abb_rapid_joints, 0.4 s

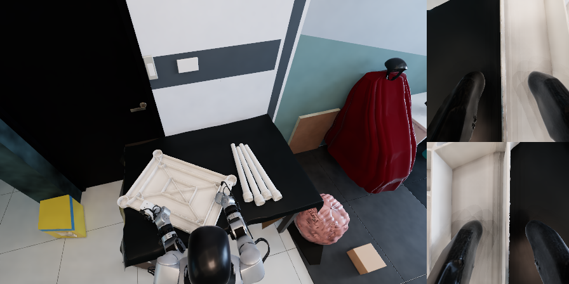R joints -56 -2 7 53 56 38 -56, 396 -99 23, 45 -21 -87, -44 -90 -1, 38. L joints -35 0 40 21 -19 38 51, 321 320 27, 29 62 -73, 90 -43 0, 37. Camera -105 -16 1107, 64 -2 -77, -5 -100 -1
T_ROB_R: MoveAbsJ [-55.8,-2.2,7.0,52.9,56.4,37.8,-56.3], vmax, fine, tool0;
T_ROB_R: g_MoveTo 37.5;
T_ROB_L: MoveAbsJ [-34.8,0.2,39.7,21.0,-18.9,38.4,50.7], vmax, fine, tool0;
T_ROB_L: g_MoveTo 36.6;

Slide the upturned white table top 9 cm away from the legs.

T_ROB_R: MoveAbsJ [-56.5,-2.0,7.4,54.6,55.7,37.0,-55.8], vmax, fine, tool0;
T_ROB_R: g_MoveTo 0.0;
T_ROB_L: MoveAbsJ [-34.4,0.5,39.8,21.8,-18.8,37.7,50.4], vmax, fine, tool0;
T_ROB_L: g_MoveTo 0.0;
